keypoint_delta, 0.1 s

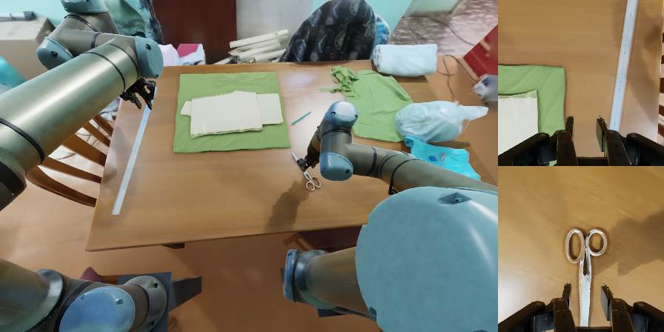R 253 710 352, 0 100 0, -89 0 -46, 38. L -345 557 509, 0 100 0, -100 0 -9, 31. Camera 757, 3 90 44, 100 -3 0

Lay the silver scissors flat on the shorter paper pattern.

R501503499500500500500499500 L500500500
